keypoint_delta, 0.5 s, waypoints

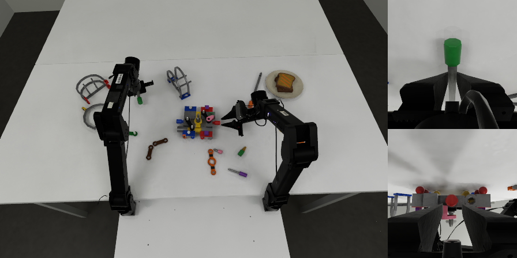R 116 862 516, -87 49 4, -4 0 -100, 29. L -295 864 687, -10 94 32, -95 0 -30, 14. Camera 908, -2 87 49, 100 2 0

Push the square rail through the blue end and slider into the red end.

R500500500500500505500500496 L501485499513499504486500495
